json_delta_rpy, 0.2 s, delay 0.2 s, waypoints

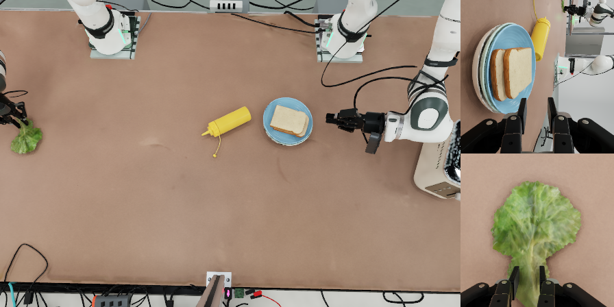R 411 -817 28, 22 10 -97, 41 -91 0, 29. L 425 388 143, -27 -91 -31, -8 -30 95, 28. Camera 868 33 1051, -32 0 -95, -1 100 0

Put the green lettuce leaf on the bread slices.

{"right": {"position": {"x": 7.2, "y": -2.3, "z": -9.1}, "rotation": {"roll": 0.7, "pitch": -0.9, "yaw": 0.3}, "grip": 0.00}, "left": {"position": {"x": -1.0, "y": 70.0, "z": 50.0}, "rotation": {"roll": -1.1, "pitch": 0.0, "yaw": 0.2}}}
